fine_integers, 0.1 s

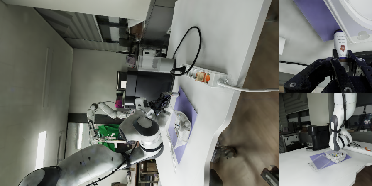R 761 -108 59, 65 -27 -71, 38 93 -1, 22. Camera 26 -475 310, 89 45 -10, -6 -11 -99
76068,-10805,5899,4511,23221,-2004,2197

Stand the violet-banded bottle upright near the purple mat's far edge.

76110,-10761,5760,4503,23195,-1979,2
